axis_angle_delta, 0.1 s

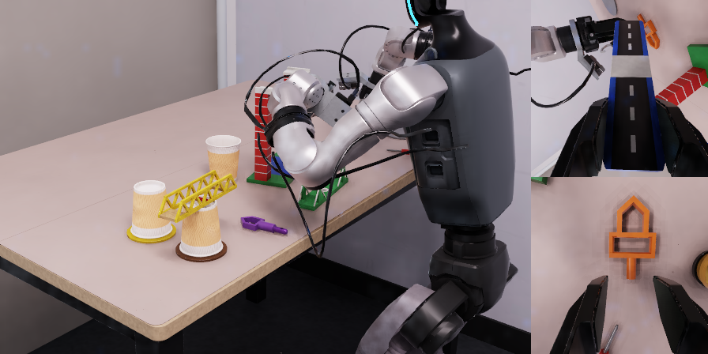R 295 -245 52, 31 18 -93, 49 -87 -1, 37. L 268 -39 156, 28 -87 -41, 37 49 -79, 36. Camera -489 1169 564, 55 -75 -37, -80 -60 1

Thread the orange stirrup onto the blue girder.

right position: 0.1 0.0 -0.6; rotation: -0.47 0.54 -0.70 0.5; gripper: 3.8
left position: 0.0 0.0 0.0; rotation: -0.95 -0.31 0.04 0.1; gripper: 2.4
